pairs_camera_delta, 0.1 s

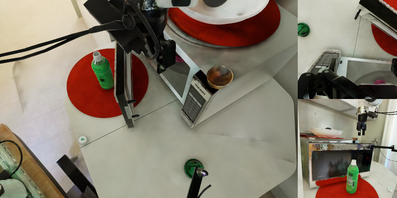R 3 -96 483, 2 51 86, -60 -68 42, 83. Camera 737, -1 -46 -89

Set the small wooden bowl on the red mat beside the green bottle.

position x=+93 y=+2 z=-11 rotation rx=+1.8 ry=+1.0 rz=+2.8
